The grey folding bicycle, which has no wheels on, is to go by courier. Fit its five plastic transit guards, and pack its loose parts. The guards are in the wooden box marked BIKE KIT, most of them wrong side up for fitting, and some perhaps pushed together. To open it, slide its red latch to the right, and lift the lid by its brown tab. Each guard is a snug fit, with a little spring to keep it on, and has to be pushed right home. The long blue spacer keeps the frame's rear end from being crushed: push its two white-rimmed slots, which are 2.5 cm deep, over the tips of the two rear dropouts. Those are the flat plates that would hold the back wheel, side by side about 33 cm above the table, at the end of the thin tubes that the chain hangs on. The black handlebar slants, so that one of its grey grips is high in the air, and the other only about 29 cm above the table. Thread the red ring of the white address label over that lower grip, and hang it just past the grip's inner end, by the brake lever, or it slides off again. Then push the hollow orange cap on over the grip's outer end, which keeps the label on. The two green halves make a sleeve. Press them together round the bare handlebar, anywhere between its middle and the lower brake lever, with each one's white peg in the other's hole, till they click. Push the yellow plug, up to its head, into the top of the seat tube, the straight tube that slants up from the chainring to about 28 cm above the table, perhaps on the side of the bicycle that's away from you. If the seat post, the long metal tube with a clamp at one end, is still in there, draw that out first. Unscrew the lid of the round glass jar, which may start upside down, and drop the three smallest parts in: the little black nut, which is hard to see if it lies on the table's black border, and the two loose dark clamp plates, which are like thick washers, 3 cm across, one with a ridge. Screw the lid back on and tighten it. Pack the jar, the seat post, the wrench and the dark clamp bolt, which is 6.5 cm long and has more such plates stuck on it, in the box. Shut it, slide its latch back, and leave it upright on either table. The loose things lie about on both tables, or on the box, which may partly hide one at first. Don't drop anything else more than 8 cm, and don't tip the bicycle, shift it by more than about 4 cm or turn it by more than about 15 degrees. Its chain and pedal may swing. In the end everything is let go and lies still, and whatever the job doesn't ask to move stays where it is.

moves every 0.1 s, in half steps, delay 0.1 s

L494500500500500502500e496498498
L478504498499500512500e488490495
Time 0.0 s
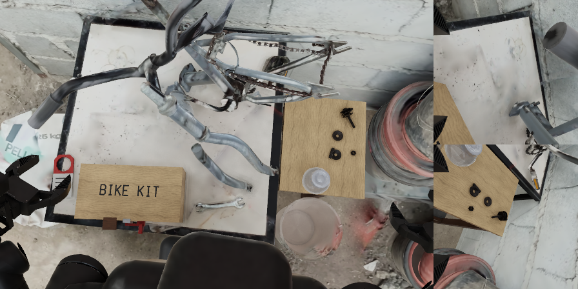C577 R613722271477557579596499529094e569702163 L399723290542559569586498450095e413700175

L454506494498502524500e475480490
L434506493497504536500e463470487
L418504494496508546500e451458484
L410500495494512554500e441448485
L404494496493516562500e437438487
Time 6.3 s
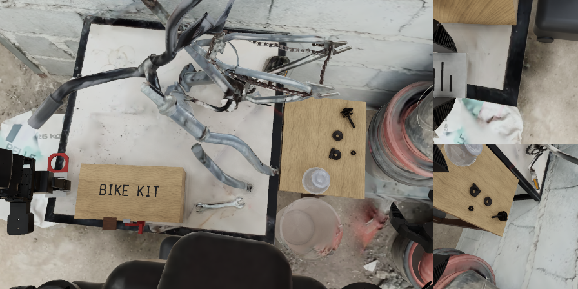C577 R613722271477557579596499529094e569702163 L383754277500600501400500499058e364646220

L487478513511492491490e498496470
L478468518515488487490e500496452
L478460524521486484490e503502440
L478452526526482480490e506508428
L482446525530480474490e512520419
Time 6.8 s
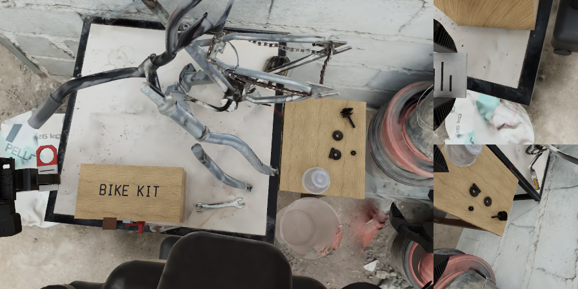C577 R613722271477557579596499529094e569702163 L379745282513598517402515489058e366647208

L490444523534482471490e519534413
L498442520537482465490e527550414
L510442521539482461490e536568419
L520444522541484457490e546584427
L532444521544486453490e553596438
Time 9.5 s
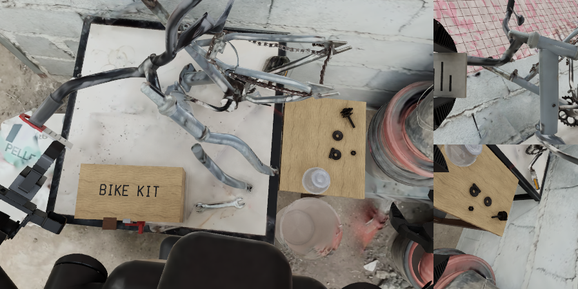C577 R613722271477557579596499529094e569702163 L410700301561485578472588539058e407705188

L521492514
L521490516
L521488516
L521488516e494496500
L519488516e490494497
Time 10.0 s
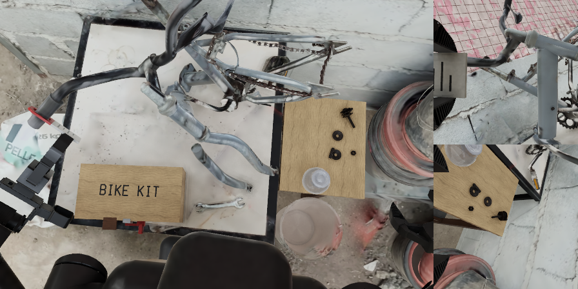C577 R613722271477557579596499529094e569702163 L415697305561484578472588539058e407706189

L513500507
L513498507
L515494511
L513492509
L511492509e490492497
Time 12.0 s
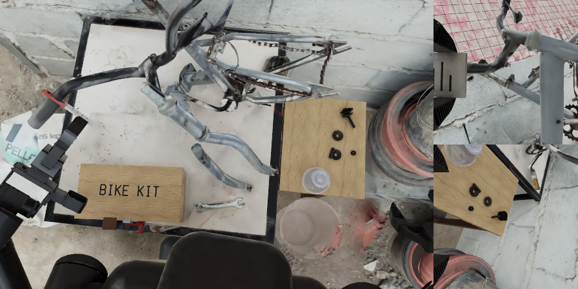C577 R613722271477557579596499529094e569702163 L424693312561485578472588539058e404704190

L506510500
L504510500
L502506500
hold
hold
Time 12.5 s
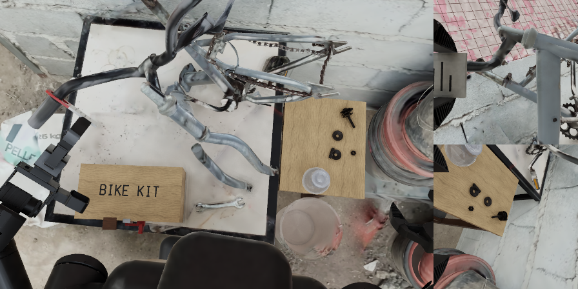C577 R613722271477557579596499529094e569702163 L425695312562485577472588539058e403704189

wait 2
L500500500500500498517
L500500500500500500517
L500500500500500500515
L500500500500500500507
hold
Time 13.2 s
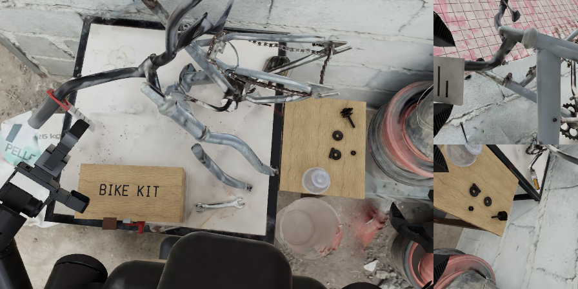C577 R613722271477557579596499529094e569702163 L425695312561485578472588539074e404704189

hold
hold
L506512478e512498481
L517534437e537488441
L518540425e544484431
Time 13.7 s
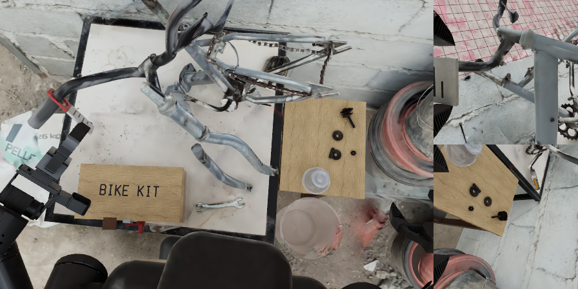C577 R613722271477557579596499529094e569702163 L426698306562484577473588540074e405704186

L507522458e523488462
L501504490
hold
hold
hold
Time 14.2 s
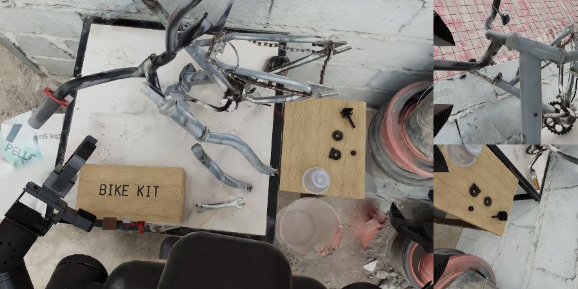C577 R613722271477557579596499529094e569702163 L427701301561485578473588539074e410702179

hold
hold
hold
hold
hold
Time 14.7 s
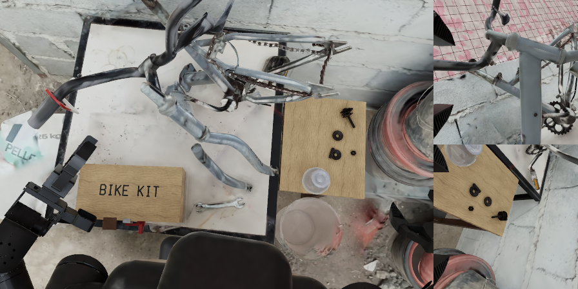C577 R613722271477557579596499529094e569702163 L427701301561485578472588539074e410702179

hold
hold
hold
hold
hold
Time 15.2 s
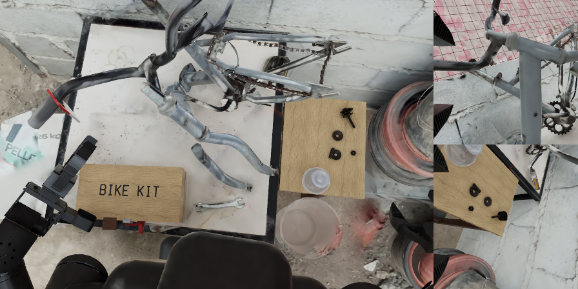C577 R613722271477557579596499529094e569702163 L427701301561485578472588539074e410702179

hold
hold
hold
hold
hold
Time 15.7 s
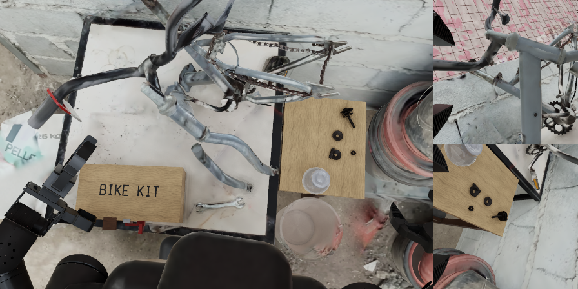C577 R613722271477557579596499529094e569702163 L427701301561485578472588539074e409702179

hold
L506498498500502498500e498500502
L521492494501508492500e492496501
L545482486501516484500e484492499
L564476475500524478500e478486498
L577468464496530472500e472480498
L586462453495532463500e466476495
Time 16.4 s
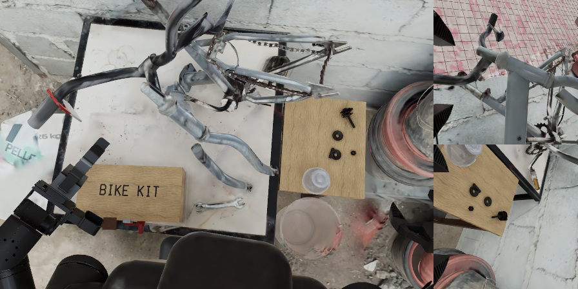C577 R613722271477557579596499529094e569702163 L439694296569474567493590542074e405699179

L587458443491536455500e462470495
L581456436484538449500e458468499
L567452435476536444500e456464501
L553456438471534440500e456460501
L536464445463532435500e454460504
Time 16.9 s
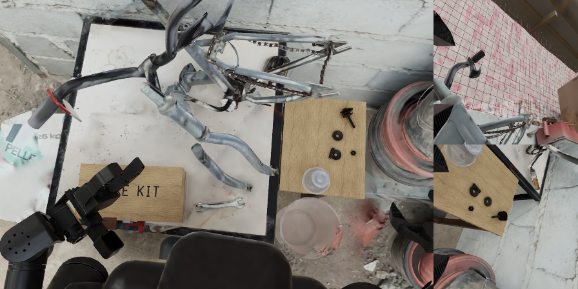C577 R613722271477557579596499529094e569702163 L457680281567447551549584523074e395690179

L521476458453528434500e455456507
L506496470445522435500e455454509
L495518482437516437500e457452511
L489544489428510440500e459452513
L485572491424504446500e461452517
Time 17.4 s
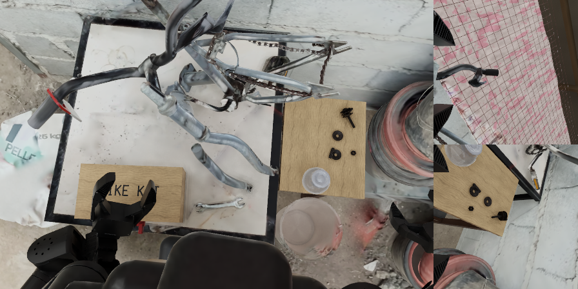C577 R613722271477557579596499529094e569702163 L456679275541444572590539479074e384679182

L485598485419500454500e462454519
L486618473417498461500e466454521
L488630455418494469500e468458524
L489636437420492478500e472462526
L488634421421494484500e476464524
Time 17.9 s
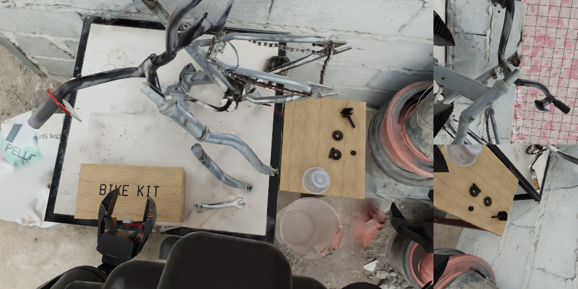C577 R613722271477557579596499529094e569702163 L450709268523498597596488477074e375668187

L487624409427494488500e478466524
L486608403436494495500e482472523
L487588405446496498500e486476521
L488566417456498499500e489480517
L491546435466498499500e491486513
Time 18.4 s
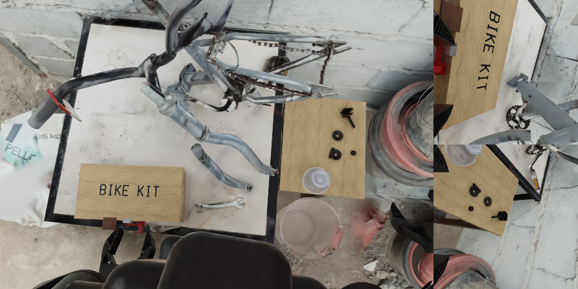C577 R613722271477557579596499529094e569702163 L446735246519548585596474493074e371661192

L495526459480498500500e495492510
L499508482492500501500e498496504
L500502496
hold
hold
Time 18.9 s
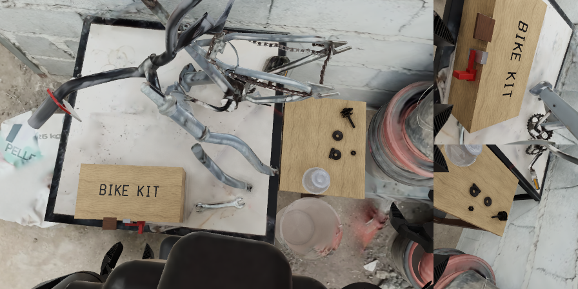C577 R613722271477557579596499529094e569702163 L445738241518556581597474496074e370660193

hold
L500502502500500500485
L500504506500500500485
L501504508500500500474
L501504510502500500481
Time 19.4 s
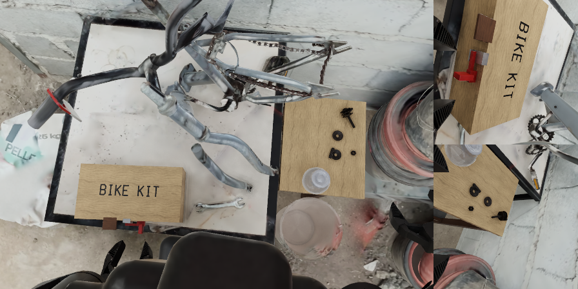C577 R613722271477557579596499529094e569702163 L445739242518557581597475497057e370660194

L501504512502500498480
L501506512500500500487
L501508514500500500485
L503508518502500500490
L504510522502500500493
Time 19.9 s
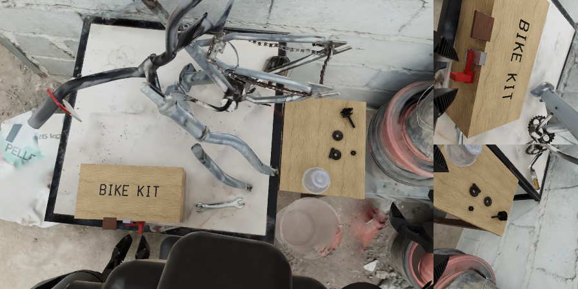C577 R613722271477557579596499529094e569702163 L445741244518556581597474496032e370661194

L506514525
L510510521
L515506515
L517502507
L520500504
